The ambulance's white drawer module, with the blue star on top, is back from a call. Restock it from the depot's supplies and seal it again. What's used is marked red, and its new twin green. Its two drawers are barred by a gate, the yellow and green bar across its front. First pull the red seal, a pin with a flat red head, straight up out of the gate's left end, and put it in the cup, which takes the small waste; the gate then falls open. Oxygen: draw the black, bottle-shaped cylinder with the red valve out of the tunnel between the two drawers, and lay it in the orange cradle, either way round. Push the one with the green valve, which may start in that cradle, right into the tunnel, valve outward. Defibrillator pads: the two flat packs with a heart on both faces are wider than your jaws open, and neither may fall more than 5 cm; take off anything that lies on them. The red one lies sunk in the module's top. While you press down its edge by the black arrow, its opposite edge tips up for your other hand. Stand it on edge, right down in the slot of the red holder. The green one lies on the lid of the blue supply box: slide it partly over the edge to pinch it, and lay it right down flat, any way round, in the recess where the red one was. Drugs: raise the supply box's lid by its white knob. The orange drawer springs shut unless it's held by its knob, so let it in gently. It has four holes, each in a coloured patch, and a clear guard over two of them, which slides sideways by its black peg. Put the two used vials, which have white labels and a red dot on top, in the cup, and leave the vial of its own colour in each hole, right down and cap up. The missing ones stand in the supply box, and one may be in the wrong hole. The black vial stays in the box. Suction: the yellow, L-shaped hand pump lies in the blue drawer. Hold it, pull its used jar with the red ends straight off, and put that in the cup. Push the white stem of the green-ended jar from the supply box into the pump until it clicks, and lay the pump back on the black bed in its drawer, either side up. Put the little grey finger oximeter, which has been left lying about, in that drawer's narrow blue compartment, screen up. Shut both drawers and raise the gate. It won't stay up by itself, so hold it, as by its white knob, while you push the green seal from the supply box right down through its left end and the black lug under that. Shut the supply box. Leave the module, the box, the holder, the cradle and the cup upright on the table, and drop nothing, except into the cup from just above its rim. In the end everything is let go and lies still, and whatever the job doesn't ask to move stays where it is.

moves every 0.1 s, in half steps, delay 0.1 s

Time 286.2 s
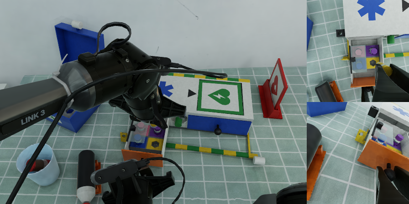C548 R488629319500547589594471515018 L495611335510593534597499475015

L502540492505498497490
L504528495506500498490
L506526498
L506524501503502501490
L506526501
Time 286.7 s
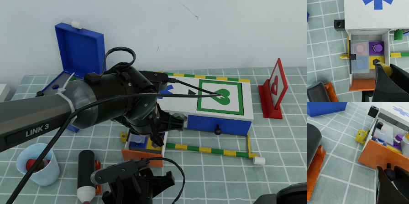C548 R488629319500547589594471515018 L494616334510593536597498477015

L504526500499502503490
L503524501
L503524501499502503490
L504522502
L503518501
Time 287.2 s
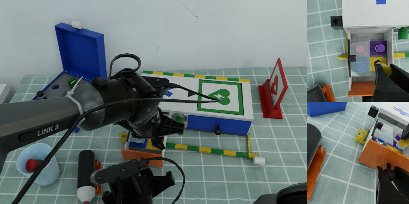C548 R488629319500547589594471515018 L495621334509593535597499477015

L503512501
L503508501
L502506499
L502506499
L502506499
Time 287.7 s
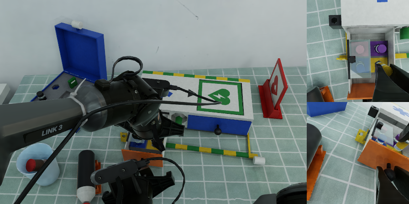C548 R488629319500547589594471515018 L495622335509593535597499477015

L502504499
hold
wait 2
L503504498497500499490
L505506497496500500490
L504508495
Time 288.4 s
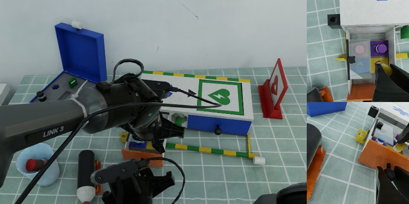C548 R488629319500547589594471515018 L495623334509593535597500476015

L503506498
L502506499496500500490
L501510497
L501512497494500502490
L501514497
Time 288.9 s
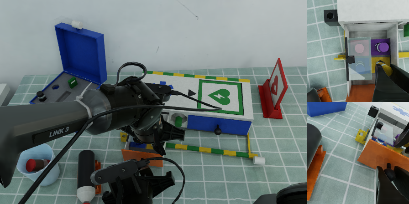C548 R488629319500547589594471515018 L495625334508594533597500476015

L498514497495500503490
L498510497
L498506497
L498504497
L498502497
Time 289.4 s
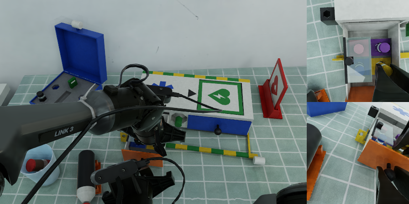C548 R488629319500547589594471515018 L495627334508594532597500476015

L498502497
L498500497
hold
hold
hold
hold
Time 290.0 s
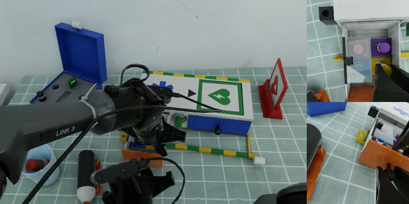C548 R488629319500547589594471515018 L495627334508594532597500476015

hold
L497500499500500500514
L497500499500500500506
hold
hold
hold
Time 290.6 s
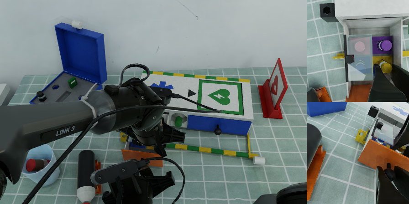C548 R488629319500547589594471515018 L495627333506595531597501476021

hold
hold
hold
hold
hold
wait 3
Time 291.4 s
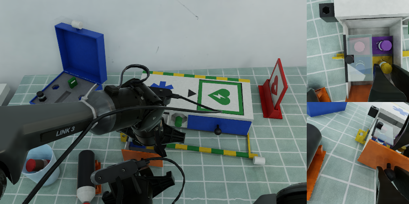C548 R488629319500547589594471515018 L495627333507595531597501476021

hold
L505470504506500494500
L507442507511500491500
L493428523511502491500
L477428538507504496500
L468436544
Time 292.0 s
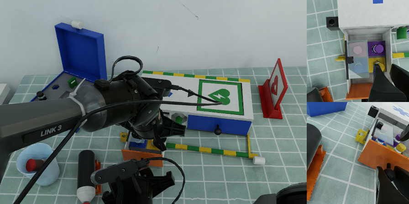C548 R488629319500547589594471515018 L495618336512593536596498474021

L454448548499504503500
L447456550497506502500
L442460551495508503500
R503500519 L439472553495510503509
R507502541 L437488554495510503509
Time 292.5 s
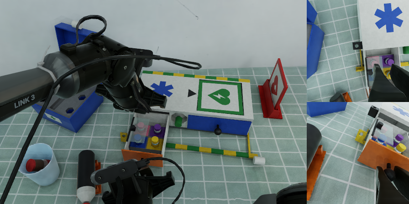C548 R488629319500547589594471515018 L486609346513593536595499470023

R509502556 L436502552495510503500
R509500567 L433508552494510502500
R511500569 L432506550496510500500
R509500567 L431506548497510499500
R509500567 L430506547498510501500
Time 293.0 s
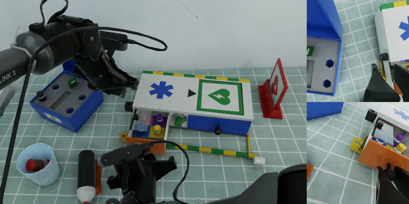C548 R489629328500547588594471516018 L472608358514593534593499463029

R509500567502498499490 L429506545500510500500
R508500566 L430506542499510498500
R508500561 L426504540499510498500
R507500557 L425504538502510499500
R506500551 L429504533502510499500
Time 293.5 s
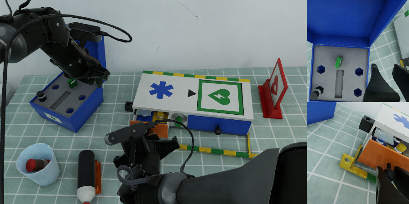C548 R492629341499547588594471516018 L455609368517592535590499456029

R505500537 L452504521500508500500
R502500529 L460504516499506498500
R502500522 L465504512499506498500
R501500521 L465504512
R500502519 L467504511499504498500
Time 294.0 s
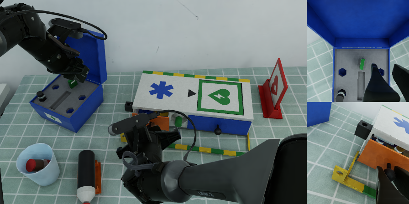C548 R492629345499547588594471516018 L446609372519591536588501452029

R500500519 L473504510
R501500516 L480504506499504498500
R501502516 L483504506
R500500514 L484504505
R501502516 L483504506499502498500
